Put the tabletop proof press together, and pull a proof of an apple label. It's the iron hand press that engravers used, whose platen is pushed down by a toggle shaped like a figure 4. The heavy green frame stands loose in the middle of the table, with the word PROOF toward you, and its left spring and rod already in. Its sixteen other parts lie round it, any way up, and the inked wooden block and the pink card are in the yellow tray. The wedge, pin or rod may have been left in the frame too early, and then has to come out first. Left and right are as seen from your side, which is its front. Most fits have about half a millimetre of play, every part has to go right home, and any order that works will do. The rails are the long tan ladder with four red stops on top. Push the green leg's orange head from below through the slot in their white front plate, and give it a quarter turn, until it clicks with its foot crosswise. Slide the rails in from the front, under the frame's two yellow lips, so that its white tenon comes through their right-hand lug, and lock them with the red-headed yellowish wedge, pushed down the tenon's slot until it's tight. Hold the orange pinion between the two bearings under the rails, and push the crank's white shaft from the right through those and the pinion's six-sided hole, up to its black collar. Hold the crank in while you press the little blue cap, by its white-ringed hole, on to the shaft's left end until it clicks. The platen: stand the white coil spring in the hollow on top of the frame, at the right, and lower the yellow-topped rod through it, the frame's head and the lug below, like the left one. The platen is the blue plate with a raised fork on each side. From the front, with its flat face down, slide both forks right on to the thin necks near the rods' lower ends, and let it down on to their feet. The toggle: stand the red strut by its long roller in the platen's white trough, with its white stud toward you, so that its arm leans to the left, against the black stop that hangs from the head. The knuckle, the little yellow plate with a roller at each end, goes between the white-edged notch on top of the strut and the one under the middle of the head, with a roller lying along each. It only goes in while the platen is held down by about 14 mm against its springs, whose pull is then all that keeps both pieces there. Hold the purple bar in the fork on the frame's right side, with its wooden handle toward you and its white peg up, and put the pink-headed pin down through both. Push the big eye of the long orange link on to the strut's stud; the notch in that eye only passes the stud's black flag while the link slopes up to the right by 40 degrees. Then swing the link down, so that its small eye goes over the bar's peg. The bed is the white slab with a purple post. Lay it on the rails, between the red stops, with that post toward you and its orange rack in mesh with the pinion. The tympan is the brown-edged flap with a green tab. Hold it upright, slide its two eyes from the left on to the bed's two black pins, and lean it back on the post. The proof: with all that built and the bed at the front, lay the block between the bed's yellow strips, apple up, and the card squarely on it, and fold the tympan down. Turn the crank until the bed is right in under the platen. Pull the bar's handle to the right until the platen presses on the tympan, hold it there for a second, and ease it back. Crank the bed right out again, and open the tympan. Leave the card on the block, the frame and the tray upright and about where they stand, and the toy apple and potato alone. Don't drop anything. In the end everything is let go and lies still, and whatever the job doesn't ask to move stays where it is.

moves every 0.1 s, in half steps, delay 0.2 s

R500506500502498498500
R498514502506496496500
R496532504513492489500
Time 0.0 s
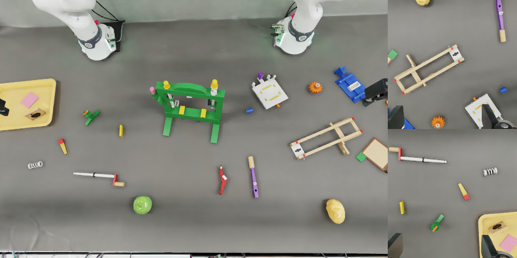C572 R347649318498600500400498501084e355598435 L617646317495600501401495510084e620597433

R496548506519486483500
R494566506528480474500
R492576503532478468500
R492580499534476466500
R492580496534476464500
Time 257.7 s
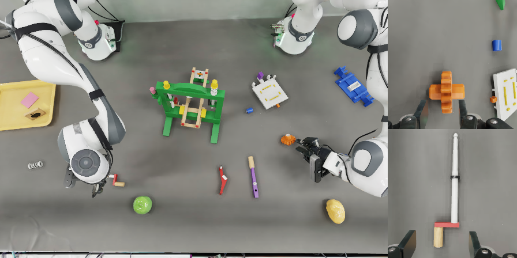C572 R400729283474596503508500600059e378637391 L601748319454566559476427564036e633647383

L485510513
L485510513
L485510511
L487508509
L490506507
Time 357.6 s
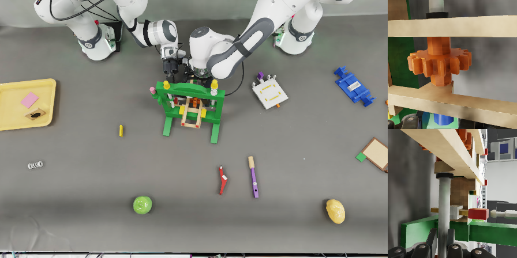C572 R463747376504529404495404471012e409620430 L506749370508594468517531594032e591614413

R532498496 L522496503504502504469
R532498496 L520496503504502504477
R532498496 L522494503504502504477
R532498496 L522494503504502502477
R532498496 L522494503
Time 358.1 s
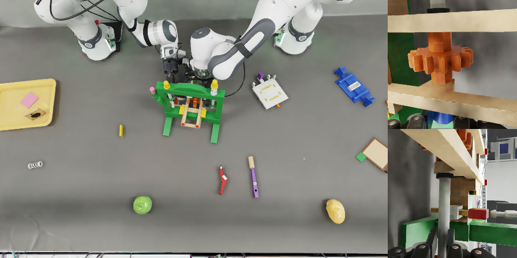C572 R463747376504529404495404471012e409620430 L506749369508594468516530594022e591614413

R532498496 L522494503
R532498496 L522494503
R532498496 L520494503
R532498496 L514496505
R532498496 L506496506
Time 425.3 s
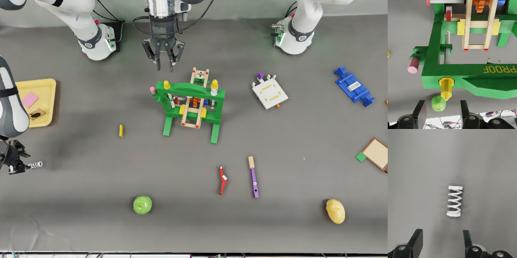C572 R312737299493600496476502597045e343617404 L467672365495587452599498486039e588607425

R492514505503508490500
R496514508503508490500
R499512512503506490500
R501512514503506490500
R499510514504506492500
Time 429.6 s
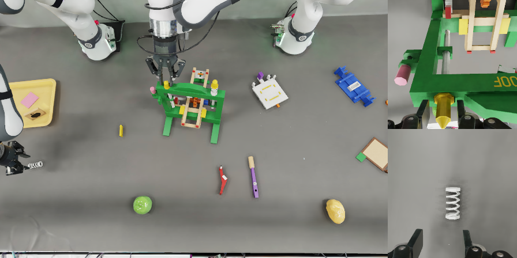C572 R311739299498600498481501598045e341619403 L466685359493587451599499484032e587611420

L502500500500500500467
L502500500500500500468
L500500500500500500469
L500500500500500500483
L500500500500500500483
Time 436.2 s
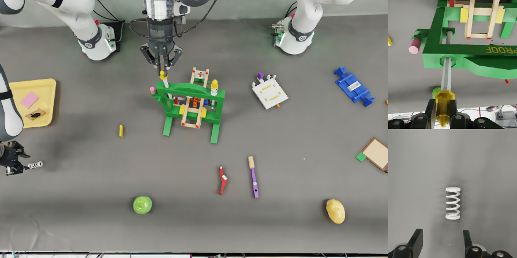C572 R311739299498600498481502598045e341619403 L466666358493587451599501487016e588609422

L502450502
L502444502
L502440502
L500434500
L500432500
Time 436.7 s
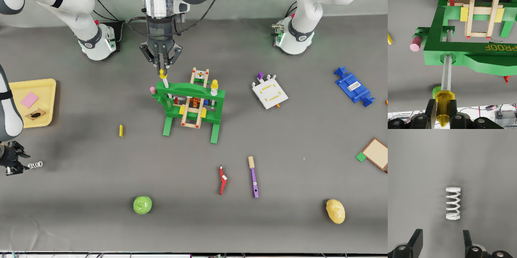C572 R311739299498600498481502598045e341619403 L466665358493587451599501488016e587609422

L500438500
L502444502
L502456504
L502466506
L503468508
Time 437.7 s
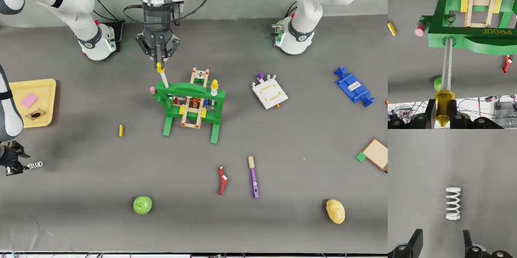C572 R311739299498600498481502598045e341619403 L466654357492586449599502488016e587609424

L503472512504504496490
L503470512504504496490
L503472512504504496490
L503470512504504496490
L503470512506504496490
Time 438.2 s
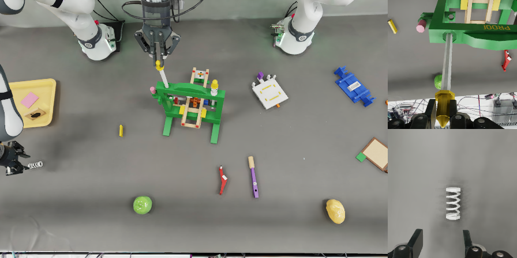C572 R311739299498600498481502598045e341619403 L466650357492585449599502487016e586609424

L503472512506504496490
L503474512506504496490
L503476514506504494490
L501478514506504494490
L501478514506504494490
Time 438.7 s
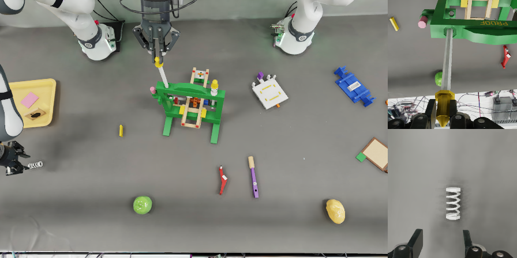C572 R311739299498600498481502598045e341619403 L466646357491585448599502487016e586609425

L501480512506504494490
L501482510506504494490
L501484510506504494490
L501484508506504494490
L501486508508504495490
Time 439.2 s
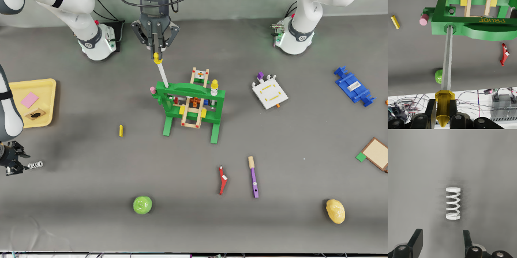C572 R311739299498600498481502598045e341619403 L466642357492585448599502488016e585609425

L501486508508504495490
L499486508508504495490
L499486508506504494490
L499486508506504494490
L501486508506504494490
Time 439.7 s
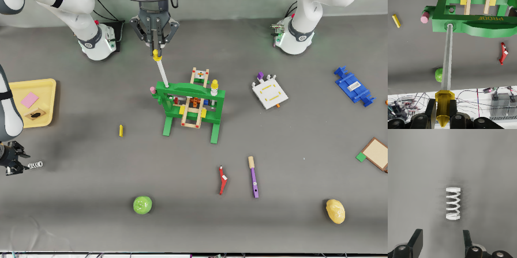C572 R311739299498600498481502598045e341619403 L466638357492585448599502488016e584609426

L502486506506506494490
L502486504506506494490
L504484504504504494490
L504488504504504494490
L502492504504504494490
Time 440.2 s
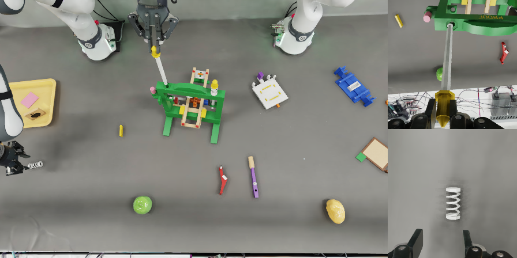C572 R311739299498600498481502598045e341619403 L465635358491585449599503488016e582610426

L502496504504504492490
L504500502504504492490
L504502502504504492490
L502502502504504494490
L504502502504504494490
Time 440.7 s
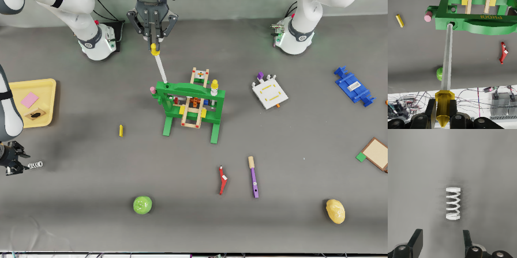C572 R311739299498600498481502598045e341619403 L465633358491586449599503488016e581610426

L502502500502504494490
hold
hold
hold
hold
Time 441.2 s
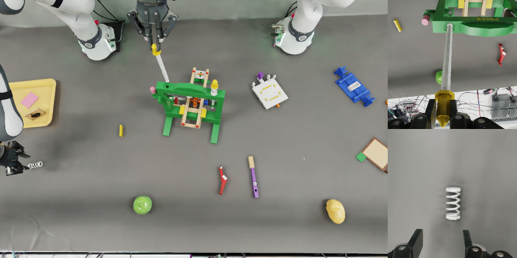C572 R311739299498600498481502598045e341619403 L466634358493587451599500486016e580611426

hold
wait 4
R500508502
R500518502
R500542506502500498500
R497562508
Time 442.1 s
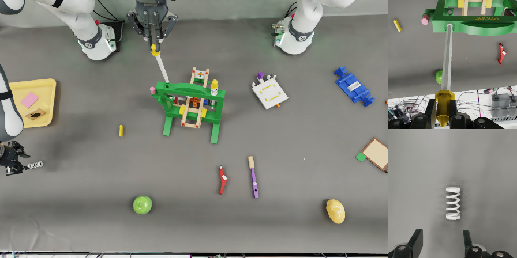C572 R311739299498600498481501598045e341620403 L466634358493587451599500486016e580612426

R497578508
R496580508
R497570508
R497546508
R497534508
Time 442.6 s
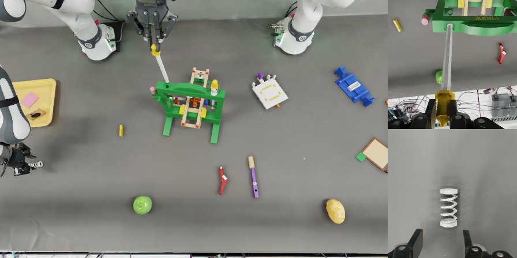C572 R311750300498600500481500598045e340623400 L466634358493587451599500486016e580612426

R498524506
R498522506
R498522506
R497524508
R496524506
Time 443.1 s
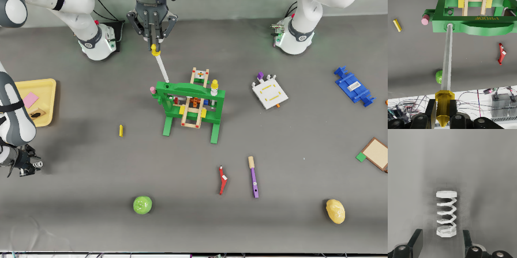C572 R311756301499600500481500598045e339626397 L466634358493587451599500486016e580612426

R496522506
R496518506
R496516506
R496512506
R496510504
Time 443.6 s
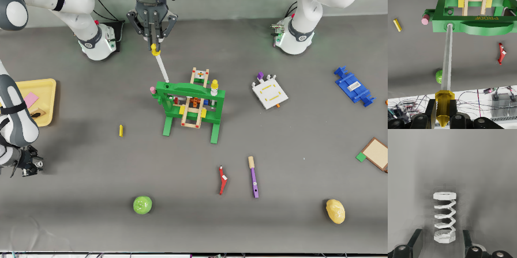C572 R311760301499600500481500598045e338628396 L466634358493587451599500486016e580612426

R496506504
R496504504
R496504504
R496504504
R496504506
R498504506
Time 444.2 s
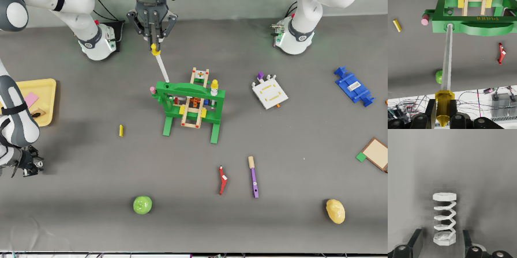C572 R311761301499600500481500598045e338628396 L466634358493587451599500486016e580611426

R500502506
R502500504
R504498502
R504496502
R504496500
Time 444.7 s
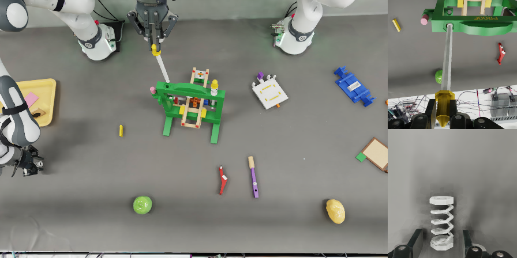C572 R310762301498600499481501598045e338629396 L466634358493587451599500486016e580611426

R504496500
R504496500
R504496500
R504496500
R502496502
R502496502
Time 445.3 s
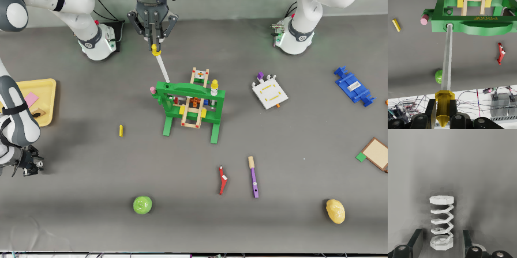C572 R310762301498600499481501598045e338629396 L466634358493587451599500486016e580611426

R502496502
R502496502
hold
hold
R500500502500500498460
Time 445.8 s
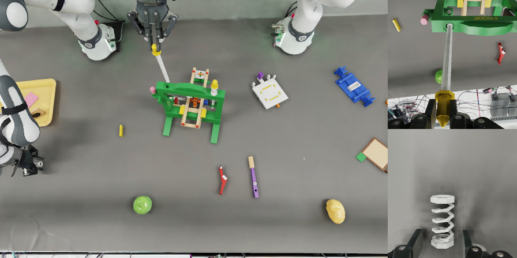C572 R310761301499600499481501598045e338628396 L466634358493587451599500486016e580611426

R500500502500500498460
R498500500500500498460
R498500500500500500472
R498500500500500500476
R498500500500500500476
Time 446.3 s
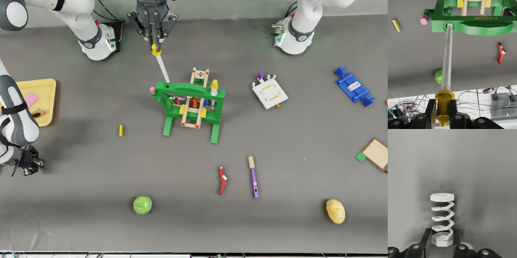C572 R310761302499600499481501598023e338628396 L466634358493587451599500486016e580611426

R498500500500500500476
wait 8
R500494500 L500494502
R500486500 L500486502500500502490
R504464500 L514472501
R506446502502500498490 L528458500500498504490
R521434511504498494490 L554452499
R537430518507498490490 L576452503
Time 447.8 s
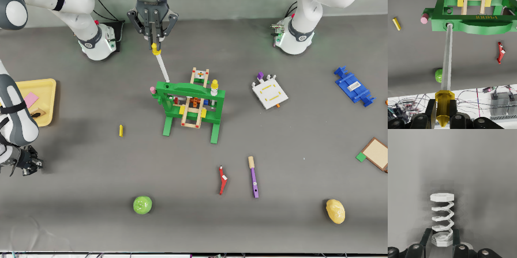C572 R310759301499600498481502598023e339627397 L467632358493586450599500486016e581610426

R547436519505498488490 L582458505
R564446526507496484490 L584466505
R576452531507496480490 L582472505
R584456535509496479490 L578478507498504496490
R588456538509496477490 L564482506498506496490
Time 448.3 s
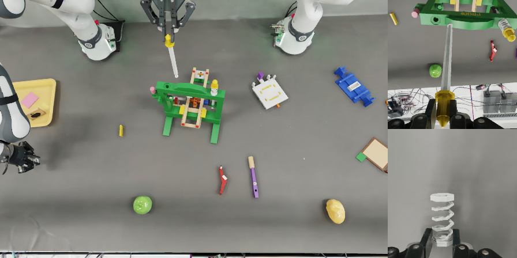C572 R316747303504600501479500598023e340621402 L478623357491586450599504489016e591604430

R588456538509496477490 L550486505498506496490
R586456537509496477490 L538486506498506496490
R564466530507496482490 L522490505500506498490
R564466530507496482490 L512490507502506500490
R568464530509496481490 L504490506502508500490
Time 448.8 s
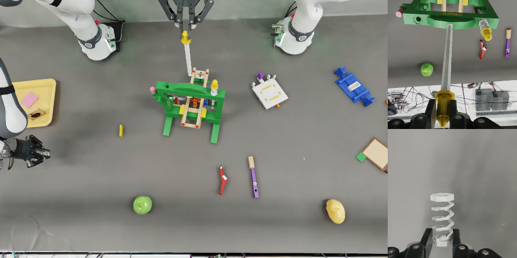C572 R332739309518598508476497597023e342616406 L489621357493586449599502490016e599598438

R578460533509496479490 L500488504502508500490
R562468526507498482490 L498488504502508500490
R564466526507498482490 L498486506502508500490
R568464530507498480490 L498486504502506500490
R578460533509498479490 L500486504
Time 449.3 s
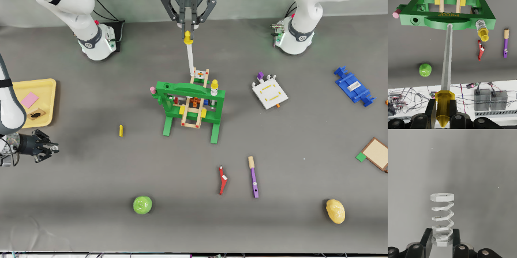C572 R345732314528595513472495596023e344613410 L490621358493586449599502490016e600597440

R560466526507498482490 L500488502
R562464526507498482490 L500494502
R566462528507498480490
R576458533509498479490
R558466526507498482490
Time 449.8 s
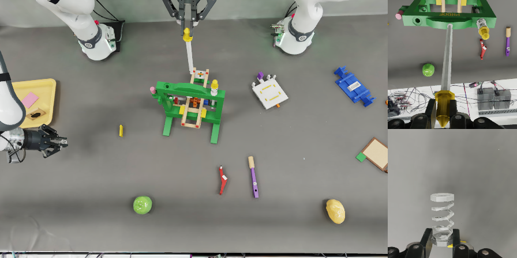C572 R357726319539590519469494595023e345610412 L490619358492586450599502487016e600597441

R560464526507498482490
R566462528509498481490
R576458533509498479490
R558468526507498484490
R560466526507498484490
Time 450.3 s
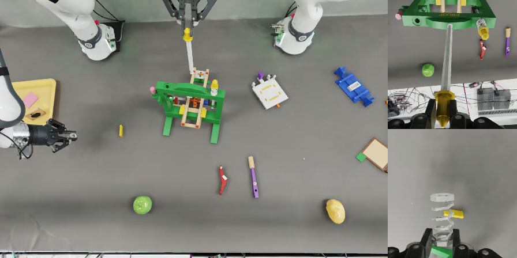C572 R370719324549584524466493594023e346609414 L490619358492586450599502487016e600597441

R566462528509498483490
R576456531509498479490
R559466524507498482490
R561466524507498482490
R564462528509498483490
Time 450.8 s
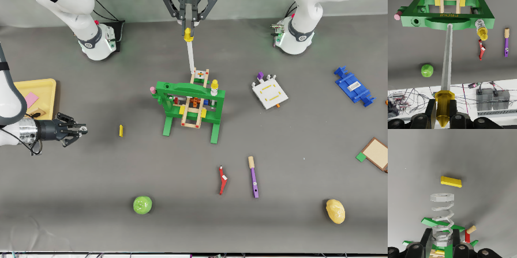C572 R383712329557576530462492592023e348607416 L490619358492586450599502488016e600597441

R574458531509498481490
R559466524509498485490
R560464526509498485490
R566462526509498483490
R576458529509498481490
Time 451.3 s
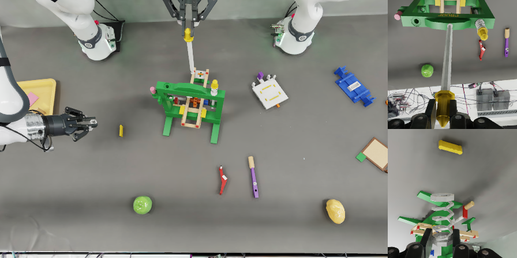C572 R395705334564568535459492591023e349607417 L490620358492586450599502488016e600597440

R561468524507498484490
R562466526509498485490
R568462528509498483490
R578458531509496481490
R563468524507498486490
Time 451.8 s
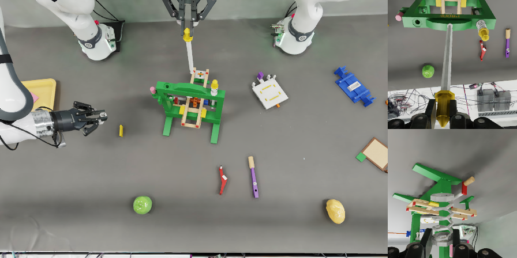C572 R407698338571558540456493590023e350606418 L490620358492587450599502487016e600597440

R565466524509498487490
R568462526509498485490
R578456531511496481490
R563468524509498487490
R565468524509498485490
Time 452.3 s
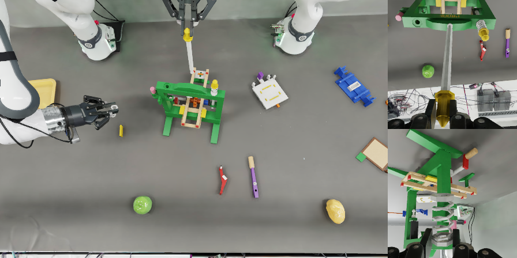C572 R420691343576548544453494588023e352606418 L490620358492587450599502487016e600597440

R568464526511498485490
R576458529511496481490
R561466524509498485490
R565466522509496485490
R569464524511496483490
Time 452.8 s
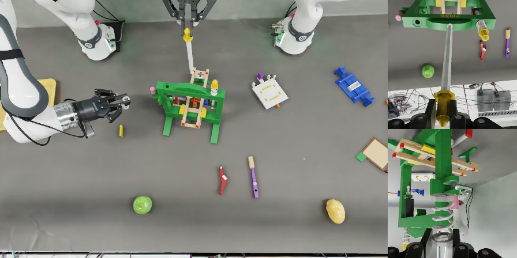C572 R433684348580536548450495586023e354606418 L490620358492587450599502487016e600597440

R576458527511496481490
R563470520509498485490
R565470520511496485490
R569466520511496483490
R579460523513496479490
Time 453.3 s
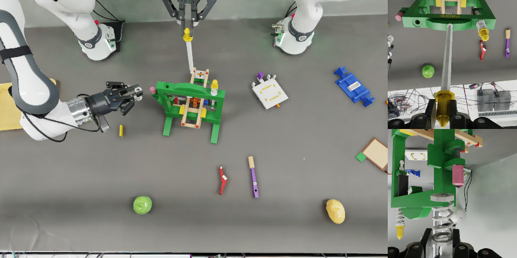C572 R445677353582526552447497585023e356605418 L490620358492587450599502487016e600597440

R565472516511496483490
R565476516511496483490
R561478514511496483490
R559476512511496481490
R554480509511496485490
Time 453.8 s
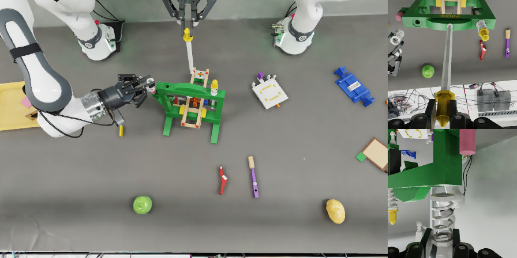C572 R457671358582516555445498583023e358606418 L490620358492587450599502487016e600597440

R548488507509496487490
R542496503509498487490
R536498498509498489490
R528502494509500491490
R523508491506500492490
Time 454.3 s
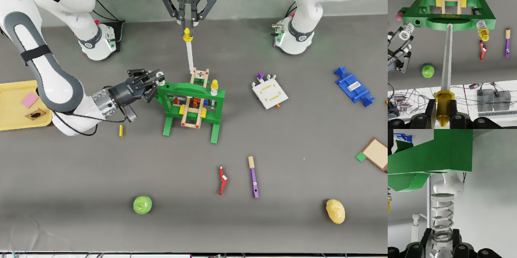C572 R465668362582507557443500582023e360607416 L490620358492587450599502487016e600597440

R517512487504500494490
R515516487
R515514487
R515514487
R515516487
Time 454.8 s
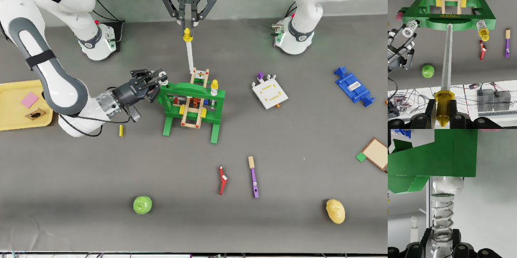C572 R466669363582504557443501582023e360608414 L490620358492587450599502487016e600597440

R513514487
R513510487
R513508487
R513508487
R513508487
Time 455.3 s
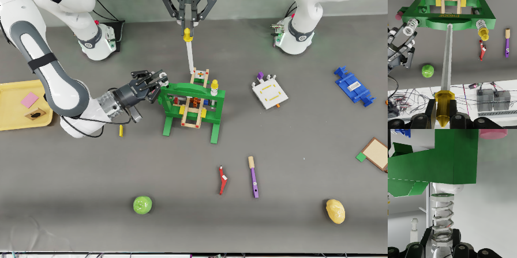C572 R467670363582503557443501582023e360609413 L490620358492586450599502488016e600597440

R513508487
R513506489
R509502489
R507498490
R503496492
R500496494
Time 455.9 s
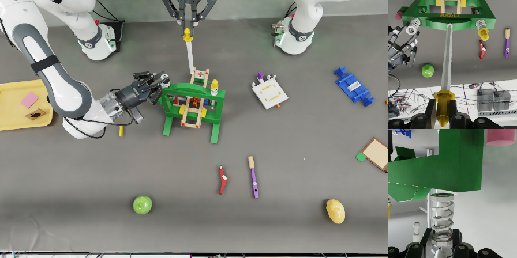C572 R468672362582503557443500582023e360610411 L490620358492586450599502488016e600597440

hold
hold
R498498504
R498500504
R498500504
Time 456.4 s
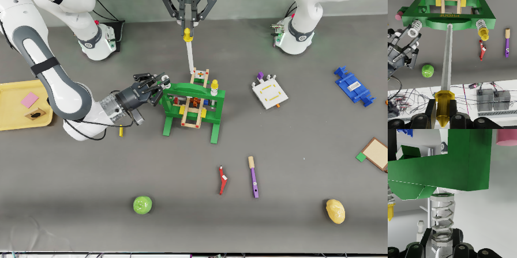C572 R468672361582502557443501582023e360611410 L490620358492586450599502488016e600597440

R498500504
R498502506
R498504506
R498506506
R497508508
R497512508
R497512508
R497512508
R497512508
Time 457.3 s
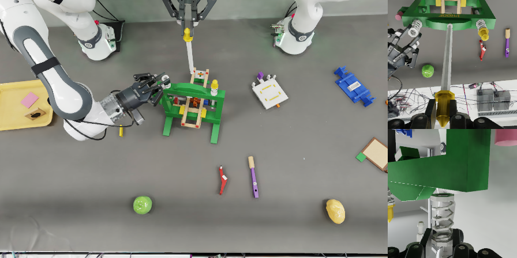C572 R469672361582502557443500582023e360611410 L490620358492586450599502487016e600597440

R497510508
R498510506
R498506504
R498504502
hold
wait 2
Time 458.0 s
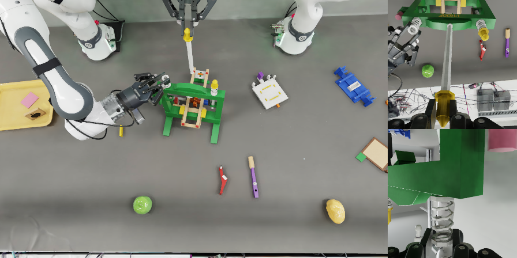C572 R468673362582502557443499582023e360611410 L490620358492586450599502487016e600597440

hold
hold
hold
hold
hold
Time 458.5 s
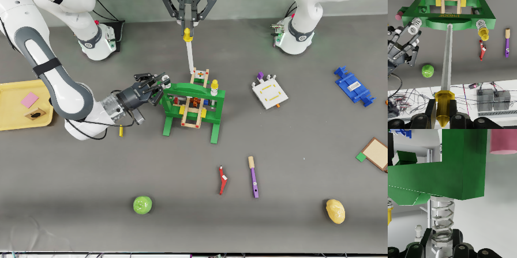C572 R468673362582503557443500582023e360611410 L490620358492586450599502488016e600597440

R498500500
hold
R500500498
hold
hold
hold
hold
hold
hold
R498498500
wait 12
R498500502
R498502502
R498506502
R498508502
R500510502
R500510502
R500510502
R500510502
R500508500
R500508500
R500508500
R500508500
R500506500
R500506500
R500506500
R502504500
hold
hold
hold
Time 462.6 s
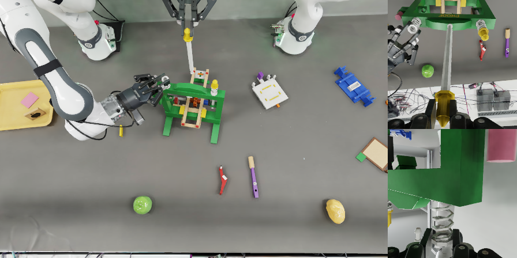C572 R468675362582503557443500582023e360611410 L490620358492586450599502488016e600597440

R502500500500500500514
R502500500500500500514
R502500500500500500514
R502500500500500500507
hold
R502496498
